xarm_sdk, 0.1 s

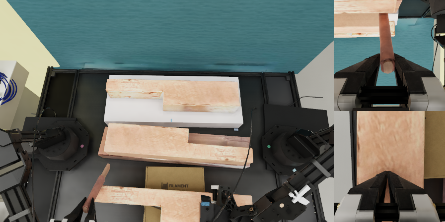R -228 -87 158, 1 50 -87, 100 -4 -1, 0. L -207 256 224, 85 -2 -52, 3 100 1, 17. Camera -182 29 915, 35 1 -94, 2 -100 0
right.set_servo_cartesian([-227.5, -87.0, 158.0, -179.6, -29.9, 87.7])
right.set_gripper_position(0)
left.set_servo_cartesian([-207.3, 255.6, 223.6, 178.8, 58.6, 177.3])
left.set_gripper_position(261)

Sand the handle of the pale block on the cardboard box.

right.set_servo_cartesian([-224.6, -93.0, 144.3, -180.7, -28.0, 87.7])
left.set_servo_cartesian([-205.4, 254.5, 226.7, 180.2, 58.3, 178.8])
left.set_gripper_position(0)
